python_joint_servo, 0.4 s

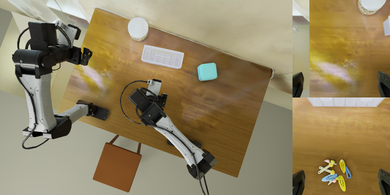R joints 64 94 81 -61 24 52, 214 -10 167, 47 5 -88, 14 -99 2, 98. L joints 13 77 98 -85 7 11, 271 345 308, 46 0 -89, 2 -100 1, 98. Camera 157 -3 942, 3 2 -100, 34 -94 -1
right.servo_j([1.115, 1.644, 1.407, -1.056, 0.412, 0.915])
right.gripper.move(0.098)
left.servo_j([0.235, 1.336, 1.713, -1.478, 0.115, 0.193])
left.gripper.move(0.098)

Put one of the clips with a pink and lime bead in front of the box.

right.servo_j([1.085, 1.634, 1.390, -1.022, 0.334, 0.783])
right.gripper.move(0.089)
